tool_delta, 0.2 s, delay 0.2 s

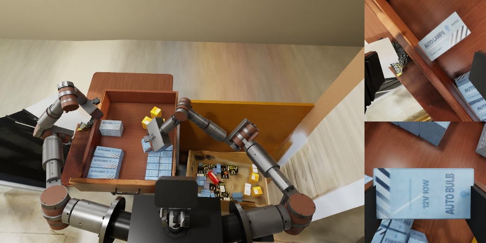R -152 989 504, -57 82 -7, -33 -16 93, 58. L -413 895 636, 2 95 30, 75 18 -64, 72. Camera 1121, 2 84 54, 100 -2 0

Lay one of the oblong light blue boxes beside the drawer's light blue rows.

R484512563498480536499 L500500500500500500499
